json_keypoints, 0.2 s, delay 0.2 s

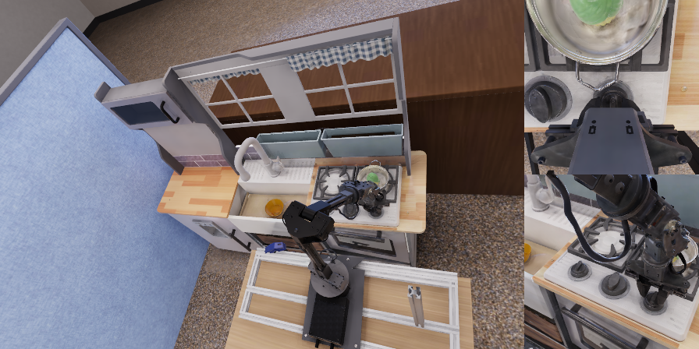R 246 -86 34, 14 0 -99, 1 -100 0, 23. Camera -202 -259 966, 45 49 -75, 27 -87 -41
{"arm": {"points": [228.9, -85.7, 152.7, 245.9, -64.7, 33.8, 246.5, -107.3, 34.0]}}

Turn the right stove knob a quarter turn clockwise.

{"arm": {"points": [230.7, -84.8, 143.4, 247.2, -75.9, 24.5, 247.6, -95.9, 24.7]}}
